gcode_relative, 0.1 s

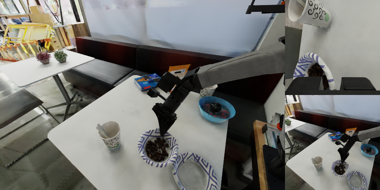R 401 117 87, 30 59 -75, 12 -81 -58, 5. Camera 302 403 509, 45 -66 -60, -84 -55 -3

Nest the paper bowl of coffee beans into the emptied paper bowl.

G91 G1 X-11.1 Y-0.4 Z5.3 A0.1 B0.0 C1.4 S2.0
